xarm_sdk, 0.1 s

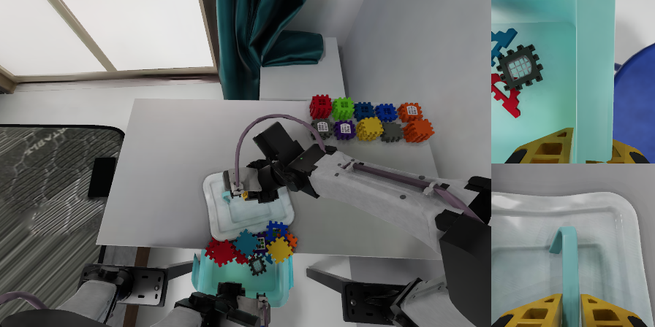R 241 33 45, -9 61 -79, 96 25 8, 11. L -28 31 -87, 6 -32 -95, -100 -3 -5, 3. Camera 95 5 613, 36 5 -93, 6 -100 -3
right.set_servo_cartesian([240.6, 33.4, 45.1, 174.2, -37.4, 108.1])
right.set_gripper_position(101)
left.set_servo_cartesian([-28.0, 31.3, -87.0, -177.0, -18.6, -89.3])
left.set_gripper_position(26)

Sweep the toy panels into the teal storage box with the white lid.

right.set_servo_cartesian([236.9, 42.4, 46.8, 173.6, -37.2, 112.1])
right.set_gripper_position(0)
left.set_servo_cartesian([-30.5, 23.2, -78.8, -176.8, -20.7, -89.8])
left.set_gripper_position(0)
